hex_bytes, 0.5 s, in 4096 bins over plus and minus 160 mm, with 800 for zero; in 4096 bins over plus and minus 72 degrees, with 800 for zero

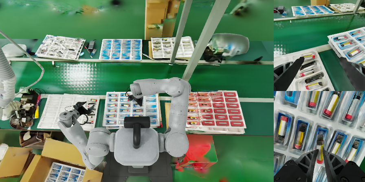R -8 1167 525, 1 100 1, -29 -1 96, 14. L -406 1132 504, 35 59 73, 92 -6 -39, 82. Camera 1280, -1 88 48, 100 2 0

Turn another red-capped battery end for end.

7F77FE8097FE7F893DE37800800800800800800000
